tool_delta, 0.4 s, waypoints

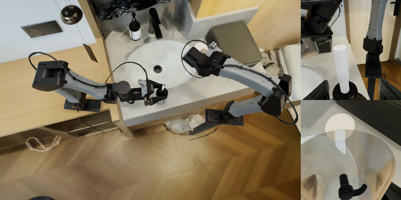R 272 781 453, 22 72 65, 84 20 -50, 70. L 68 747 272, 99 1 11, 11 1 -99, 56. Camera 980, 1 95 30, 100 -2 0

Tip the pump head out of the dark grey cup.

R397554443508431501460 L501500499499500500499
